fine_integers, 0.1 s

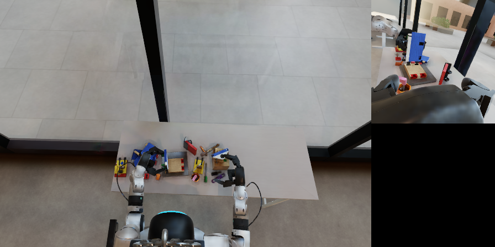R 308 -200 144, 43 90 -11, 89 -40 23, 100, tips -25 25 128, -31 139 123, -51 43 53. L 346 61 99, 7 -96 -26, 100 7 0, 66, tips 22 40 128, 21 113 127, 47 33 51. Camera 31 -30 1110, 45 -1 -89, 0 -100 2
30764,-19954,14408,-15473,-12421,-16080,10000,-2497,2487,12770,-3129,13916,12295,-5068,4272,5321,34557,6073,9930,13394,14423,-10256,6629,2173,4013,12842,2130,11314,12713,4716,3316,5073

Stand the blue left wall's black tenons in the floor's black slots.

30767,-19967,14415,-15477,-12421,-16083,10000,-2497,2486,12770,-3129,13915,12295,-5068,4272,5321,34670,6165,9855,13295,14418,-10249,2284,2177,3964,12838,2146,11376,12712,4716,3316,5073
